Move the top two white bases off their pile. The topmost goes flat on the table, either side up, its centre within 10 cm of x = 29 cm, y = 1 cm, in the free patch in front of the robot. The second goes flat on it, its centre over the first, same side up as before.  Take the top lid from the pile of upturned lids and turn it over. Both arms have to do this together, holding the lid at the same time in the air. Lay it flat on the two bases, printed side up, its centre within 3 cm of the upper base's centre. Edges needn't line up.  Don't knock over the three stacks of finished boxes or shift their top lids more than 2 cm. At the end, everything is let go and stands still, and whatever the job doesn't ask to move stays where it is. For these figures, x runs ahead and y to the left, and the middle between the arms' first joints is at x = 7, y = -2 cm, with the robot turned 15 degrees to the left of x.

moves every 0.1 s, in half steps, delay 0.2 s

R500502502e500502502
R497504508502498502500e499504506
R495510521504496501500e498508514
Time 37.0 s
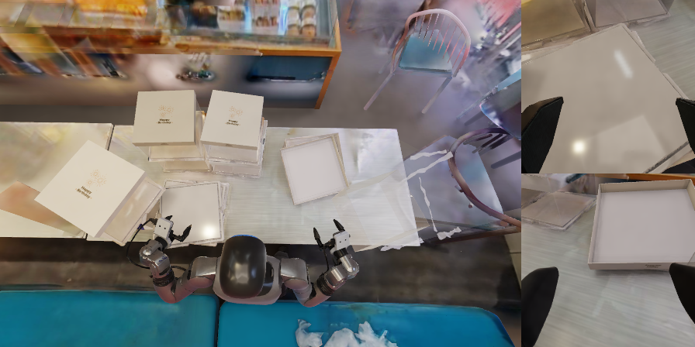C570 R564740287465527590594505535082e548746223 L428738290535557575591496460082e427737228

R490516532507492503500e496514525
R484522545508488503500e493518533
R474528556510484503500e490520542
R459532567510480501500e489520548
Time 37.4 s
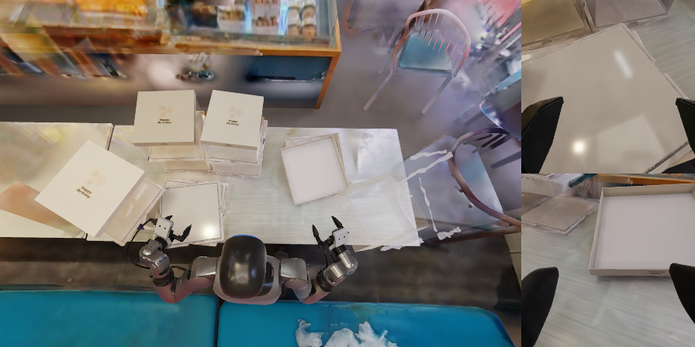C570 R563742292461522589592506538082e547748227 L428738290535557575591496460082e427737228

R442534577510474501500e486520557
R423534586512468496500e483518563
R402532591513460492500e480516570
R378528592514454488500e476512574
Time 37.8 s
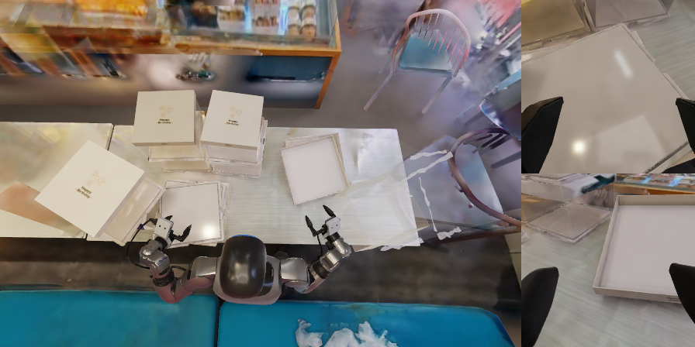C570 R554747305449516585586504551082e545752237 L428738290535557575591496460082e427737228

R353522590518448481500e473506579
R332514581523440475500e469500581
R311504566528434468500e467494582
R298498545533428461500e463486582
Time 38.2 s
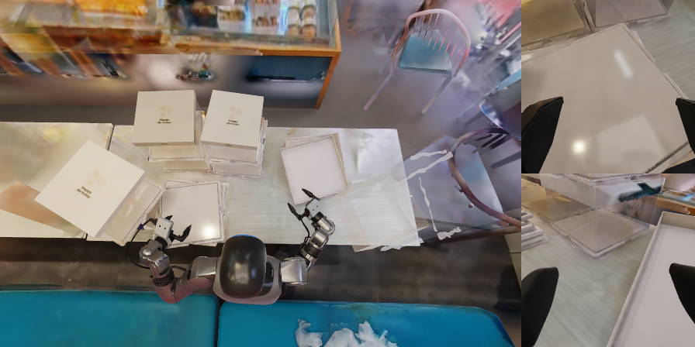C570 R532751321429513569568491573082e540753250 L428738290535557575591496460082e427737228

R289494520538424454500e461480578
R290494498545420449500e459474577
R298498473551418446500e458468573
R315506452554418444500e457464567
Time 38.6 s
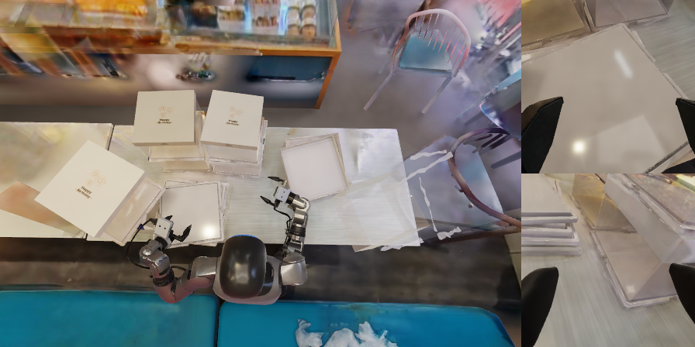C570 R498751327410522537527463589082e534750264 L428738290535557575591496460082e427737228

R336514439558418441500e456460561
R361524431560418441500e455456555
R389534429560420441500e457454549
R417542431558426443500e461456540
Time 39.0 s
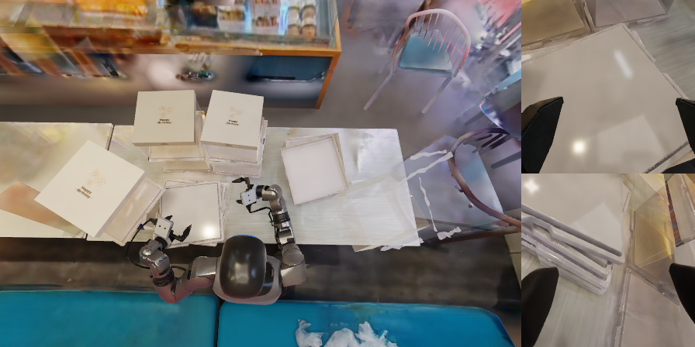C570 R469753319412548504469437571082e527744275 L428738290535557575591496460082e427737228

R443544442557432445500e464458533
R463544453553436450500e466460527
R479540465548444453500e469462523
R490534475541452460500e472466518
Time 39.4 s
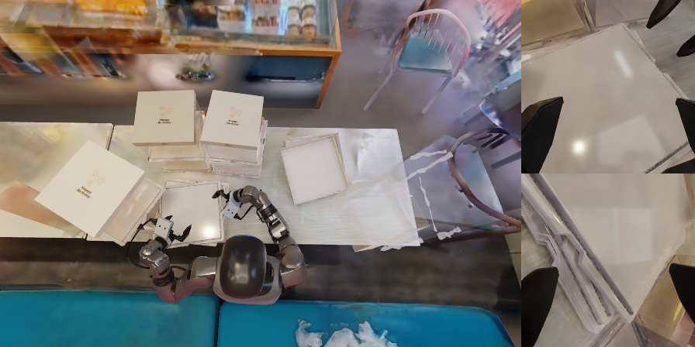C570 R459761309435575492426439529082e521738281 L428738290535557575591496460082e427737228

R498524486534462467500e478472513
R499514492525470476500e481478509
R497504496518480485500e487484506
R496496499511488494500e493490505
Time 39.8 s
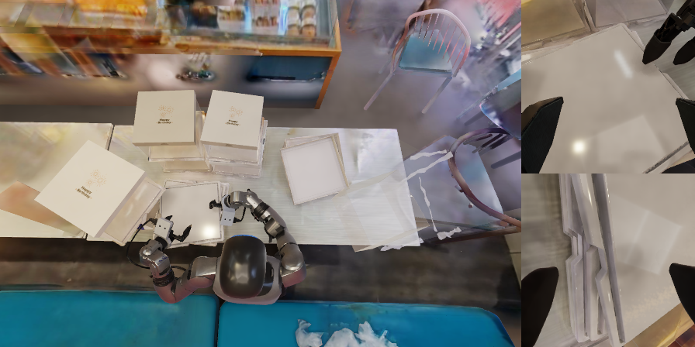C570 R459768306455589494411455499082e518733284 L428738290535557575591496460082e427737228

R492490501506494499500
R490486503504496501500
R492484503
R490484501
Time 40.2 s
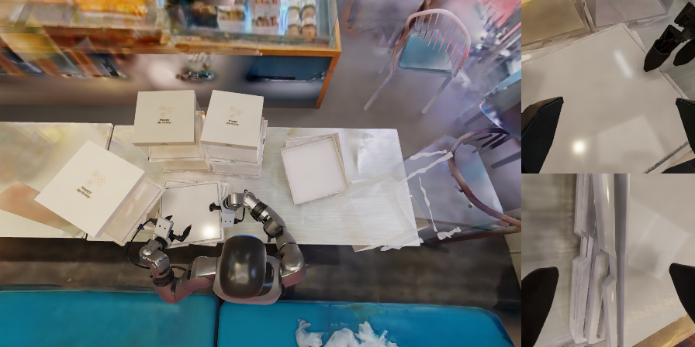C570 R460769306459591495409459494082e517732284 L428738290535557575591496460082e427737228

R490484501505498503500
R490484501505498503500
R490484501505496503500
R490486501
R492486501
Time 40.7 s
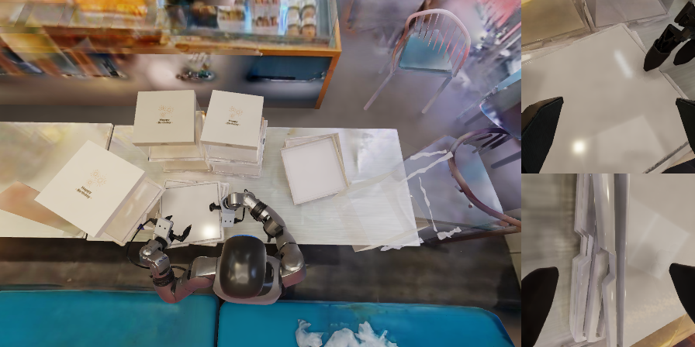C570 R460769306459591495409458494082e517732284 L428738290535557575591496460082e427737228

R490486503
R490484501
R490484501
R490484501
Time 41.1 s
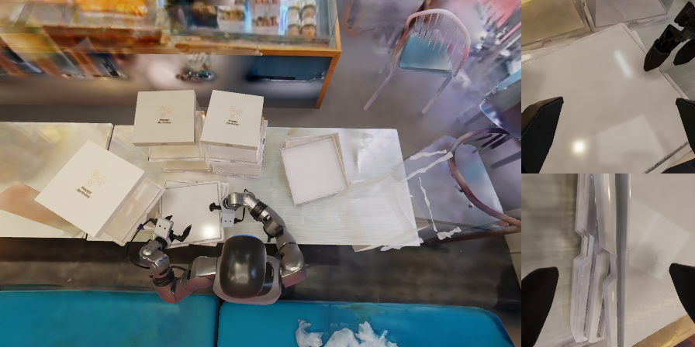C570 R460769306459591495409459494082e517732284 L428738290535557575591496460082e427737228

R490486501
R490486501
R490486501
R490486501
R490486501
R492488501
R492488501
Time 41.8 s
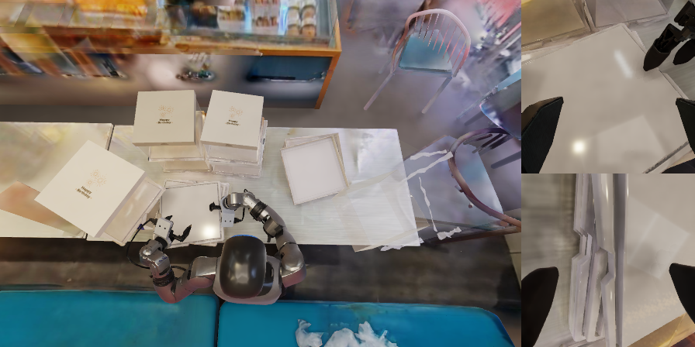C570 R459769306459591495409458494082e517732284 L428738290535557575591496460082e427737228

R492488501
R494492501
R496494501
R498496500
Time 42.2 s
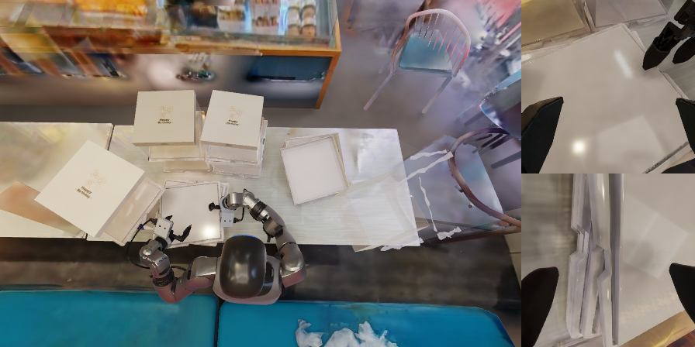C570 R459768306458591496409458492082e517732284 L428738290535557575591496460082e427737228

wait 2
R498502498
R498504498
R500508500
R502514500
R502514500
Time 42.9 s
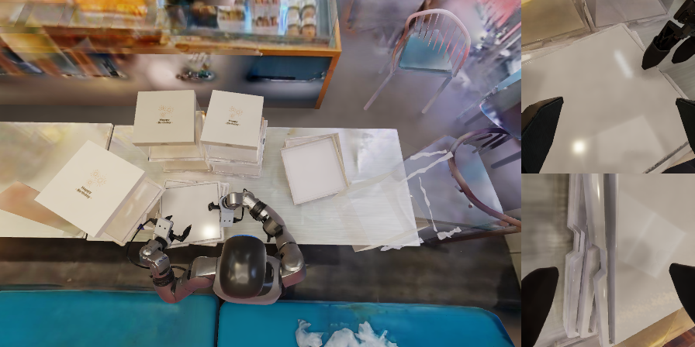C570 R458768306457590496410457492082e517731285 L428738290535557575591496460082e427737228

R502514500
R502514500
R502514498
R502514498
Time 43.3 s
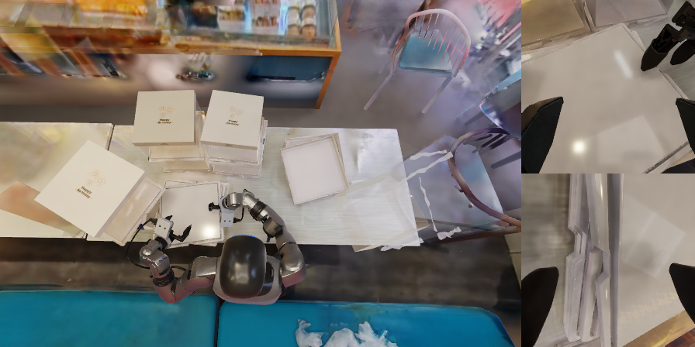C570 R458769306457590496410457492082e517732284 L428738290535557575591496460082e427737228

R502516498
R502516500
R502516500
R502514500
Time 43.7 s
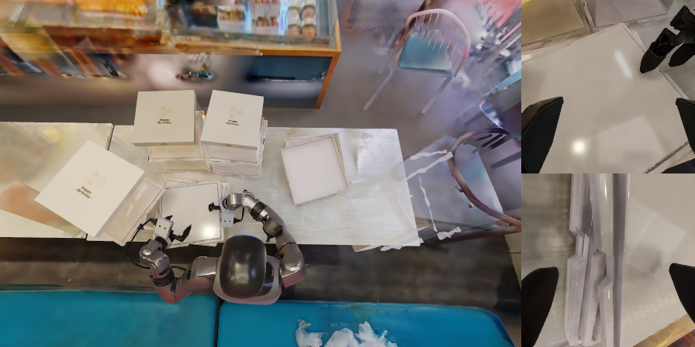C570 R458771306457590496410457492082e516732284 L428738290535557575591496460082e427737228

R502514498
R502512498
R502512498
R502514500
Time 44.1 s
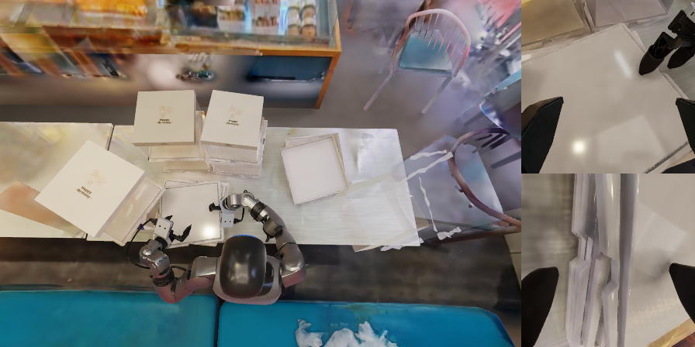C570 R458773306457590496410457492082e516732284 L428738290535557575591496460082e427737228

R502512498
R504514497
R500500500500500500500
hold
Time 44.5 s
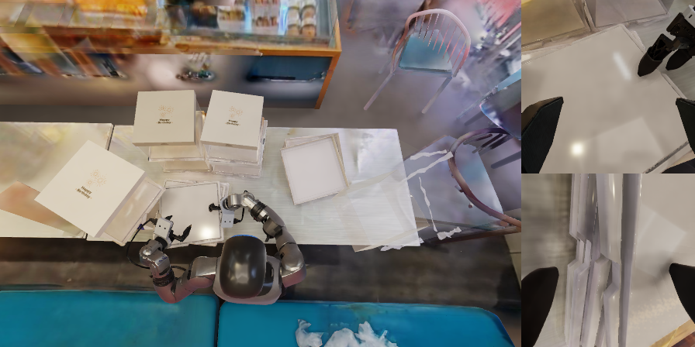C570 R458773306456590496411456492082e516732284 L428738290535557575591496460082e427737228

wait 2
R506506501
R508508501
R516508502
R525508503
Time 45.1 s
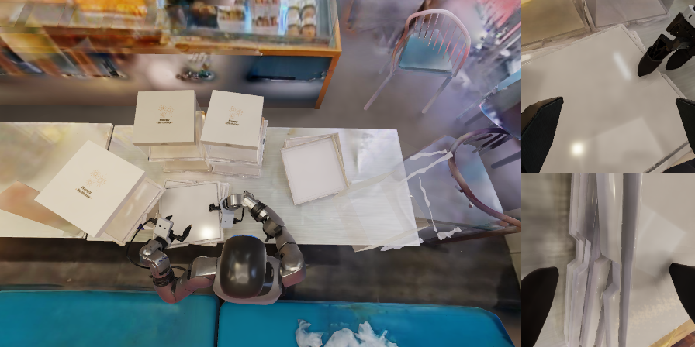C570 R458773306455589496411455492082e517732284 L428738290535557575591496460082e427737228

R533506503
R537504503
R537504503499500494500
R537504503
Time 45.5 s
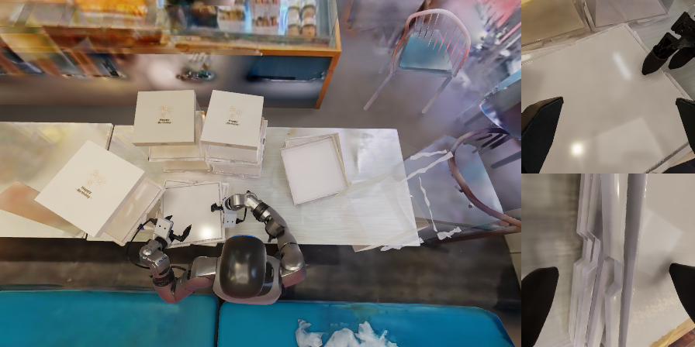C570 R461773306454589496412454492082e520734284 L428738290535557575591496460082e427737228

R537504503
R539504502
R536504501
R536504501
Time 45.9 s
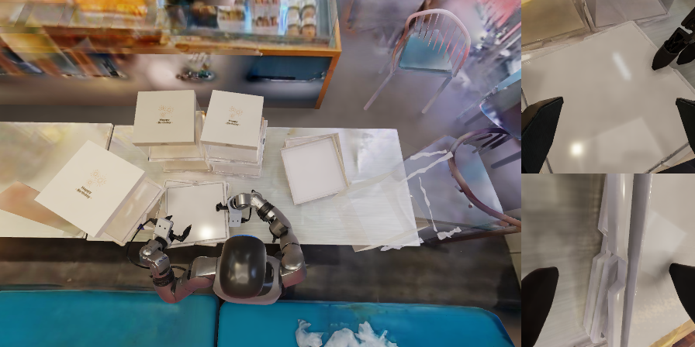C570 R467773307456590496411456491082e524735283 L428738290535557575591496460082e427737228

R522494499497502510500
R508484499496502527500
R492480497496502539500
R477478497497500547500
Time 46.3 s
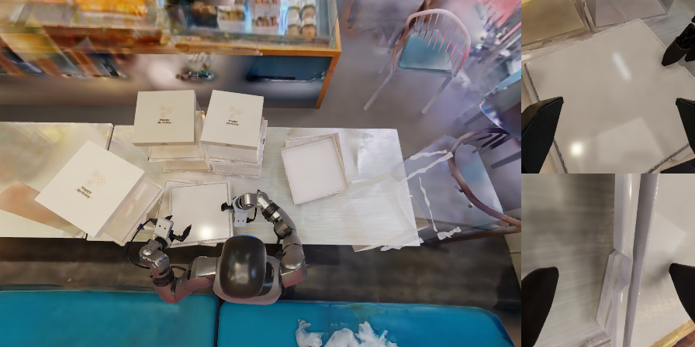C570 R471773307452588495413452493082e528737282 L428738290535557575591496460082e427737228

R476482499497500547494
R480486503497500547494
R484490502496500545495
R484492500496500545500
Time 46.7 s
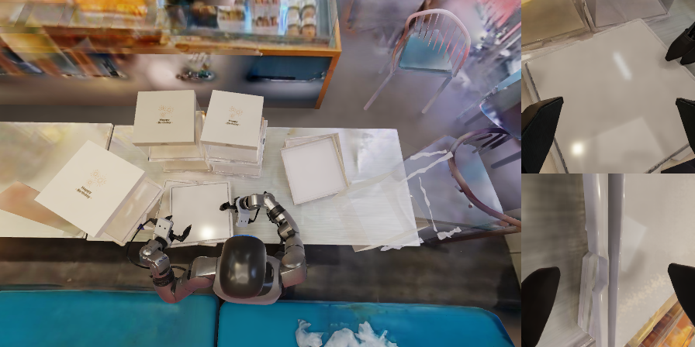C570 R467769306429570493430429494077e531740280 L428738290535557575591496460082e427737228

R484494500496502545500
R484494500496502545500
R486494500496502543500
R488494500496500541500
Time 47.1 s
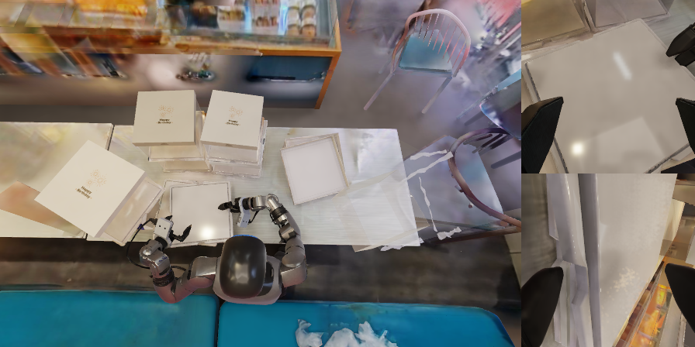C570 R463767306412547492453412496075e532741279 L428738290535557575591496460082e427737228

R492498497496500539500
R493498497496500539500
R498498498497500525482
R500500500499500510482
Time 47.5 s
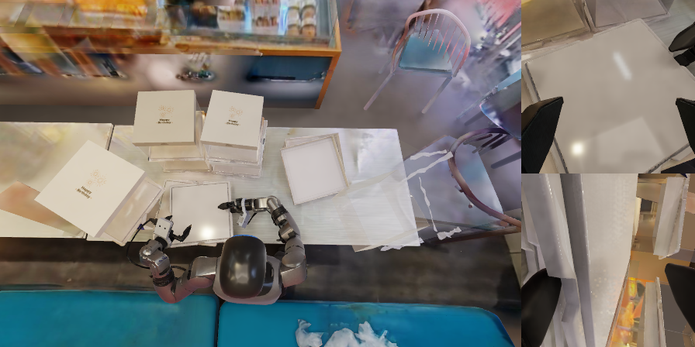C570 R461766306403523492477403499075e532741279 L428738290535557575591496460082e427737228

R500500500500500502473
R500496500500500502482
R500498500500500500460
R500498500500500500460
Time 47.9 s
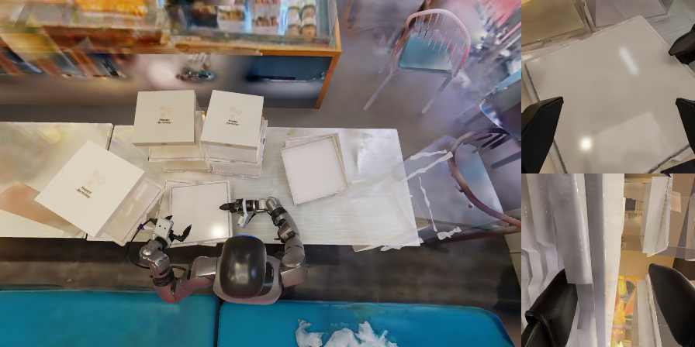C570 R461766306402520492480402499042e531741279 L428738290535557575591496460082e427737228

R500496502500500502471
R502506502500500498483
R504514501499500494484
R506518499501500492485
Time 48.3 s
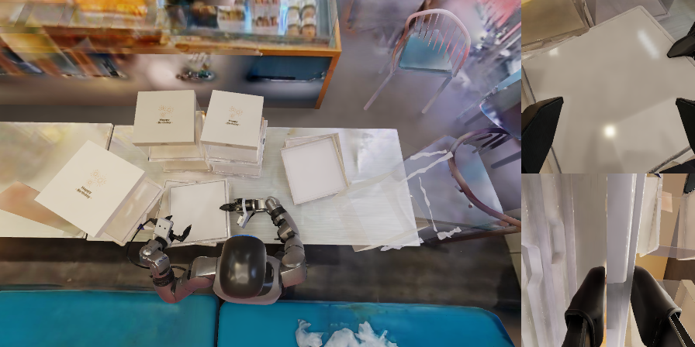C570 R460762306401515491486401499015e531741279 L428738290535557575591496460082e427737228

R506518499501502492490
R508504501500502498490
R512492500499500504490
R516474502497500508490
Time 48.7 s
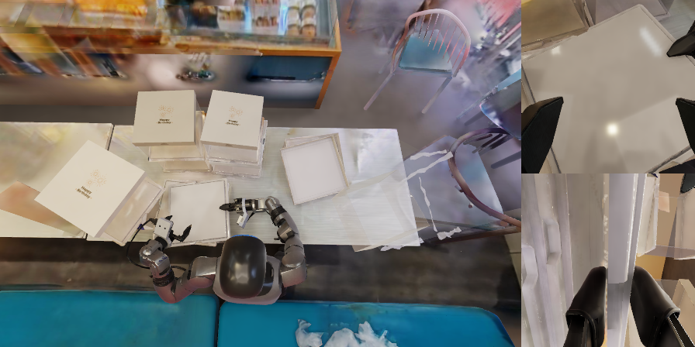C570 R460762306401514491486401498015e531741279 L428738290535557575591496460082e427737228

R516458502496500513490
R508460501498502512490
R502470502498502512490
R500486502499502506490
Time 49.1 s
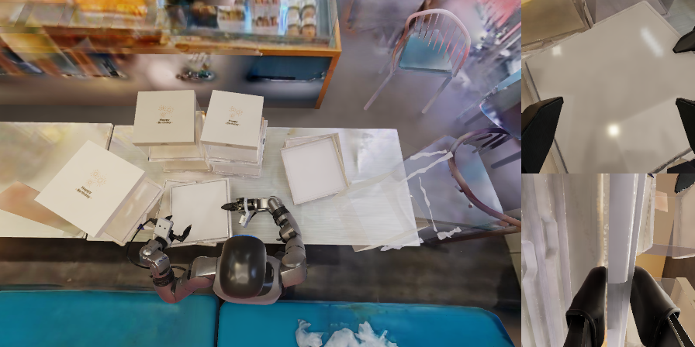C570 R462759306401512491488401499015e533741279 L428738290535557575591496460082e427737228

R500490502
R500490502
R500490502
R502492502
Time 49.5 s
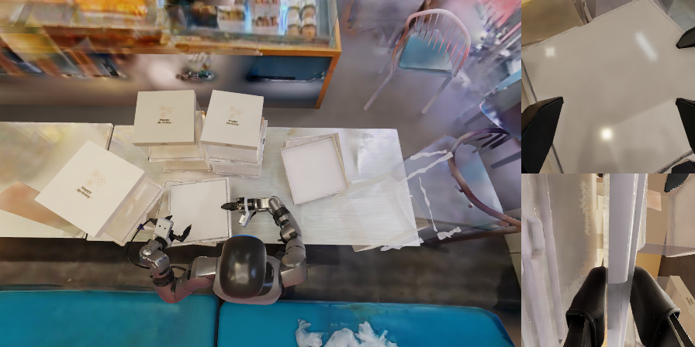C570 R462758306401511491489401499015e533741278 L428738290535557575591496460082e427737228

R502492502
R502492502
R500492502
R500492502
R502492502
R502492502
R502492502
R502492502
R500492502
R500492502
R502492502
R502492502
R502492502
R500492502
R500492502
R502492502
R502492502
R500492502
R512492498
R524492497
R533490493499504506490
R533488493499504506490
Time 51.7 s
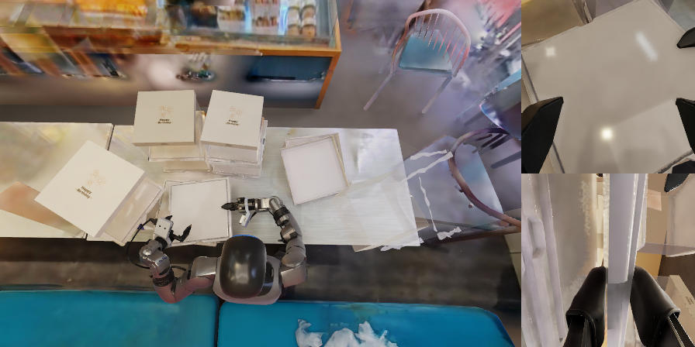C570 R464759306401512492488401500015e535742278 L428738290535557575591496460082e427737228

R531486493501504506490
R531484493501502506490
R529486492501502506490
R531488491499504506490
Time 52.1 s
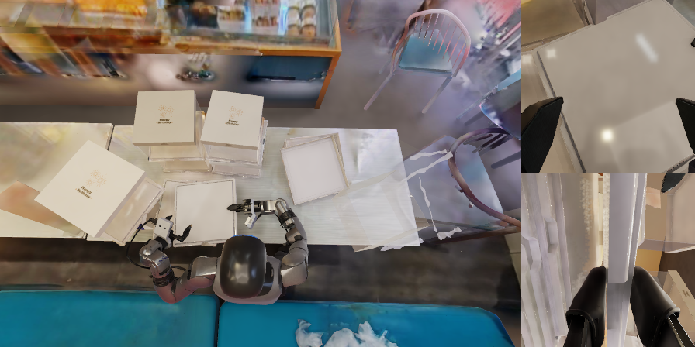C570 R470758304401511494489401500015e540743274 L428738290535557575591496460082e427737228

R531488493499504506490
R533488493499504506490
R533486493501504504490
R533488491499504504490
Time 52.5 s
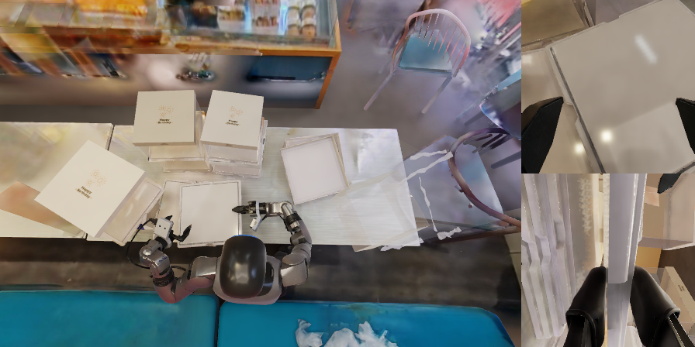C570 R475758303401511495489401500015e544744271 L428738290535557575591496460082e427737228

R533486493499504506490
R531488493499504506490
R533488493501504506490
R533488491501504506490
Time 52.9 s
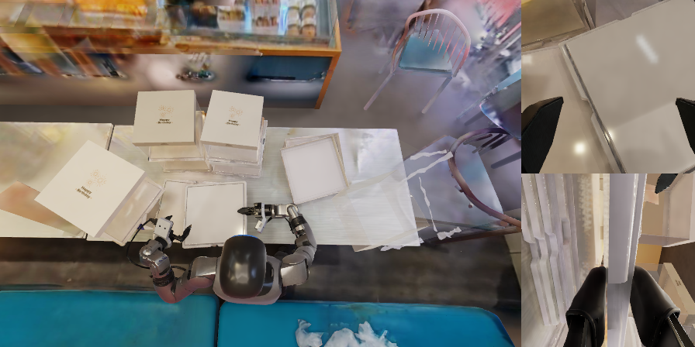C570 R481758301401511497489401500015e549744268 L428738290535557575591496460082e427737228

R533488491499504506490
R533488491499504506490
R533488493499504506490
R535488493499506506490
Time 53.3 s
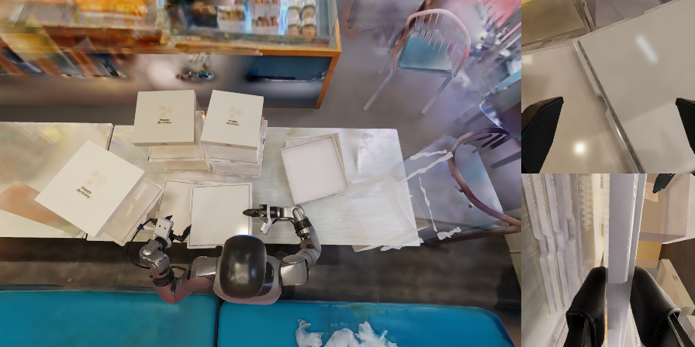C570 R486758300401511499489401500015e553744265 L428738290535557575591496460082e427737228

R533490493499506504490
R533490491501506504490
R533488491501504506490
R535490491501504506490
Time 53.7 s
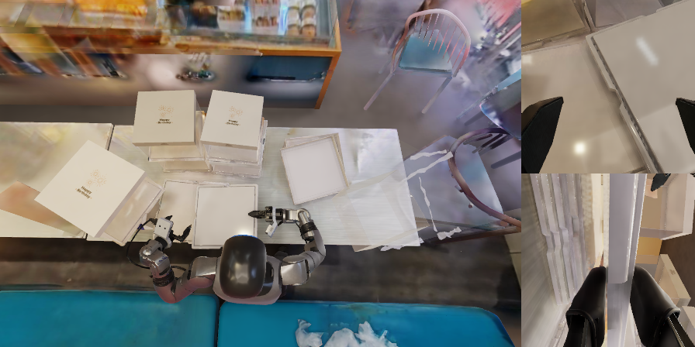C570 R492758298401511502489401501015e556743262 L428738290535557575591496460082e427737228

R537494491501506504490
R537496491500506502490
R535494491500506502490
R533492491
